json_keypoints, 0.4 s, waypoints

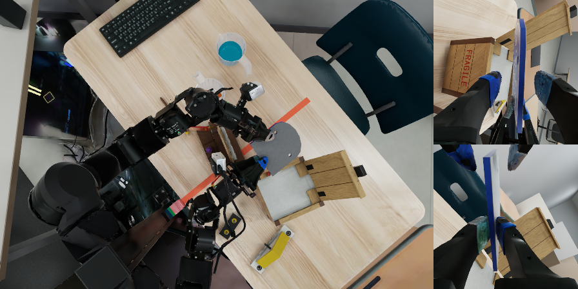R 356 -38 248, 100 4 5, -2 -52 86, 5. L 397 3 271, 45 -76 -46, 0 -52 85, 34. Camera 251 21 1074, 4 5 -100, 78 -62 0
{"right": {"points": [236.6, -43.2, 242.4, 356.6, -31.4, 237.4, 356.1, -44.3, 258.9]}, "left": {"points": [342.8, 94.6, 326.1, 397.0, -11.1, 294.1, 397.3, 17.2, 247.6]}}

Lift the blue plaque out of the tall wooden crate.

{"right": {"points": [236.7, -43.5, 243.0, 356.6, -32.9, 239.8, 356.4, -43.2, 256.9]}, "left": {"points": [344.4, 94.0, 327.2, 398.2, -2.9, 280.2, 398.5, 7.6, 263.2]}}
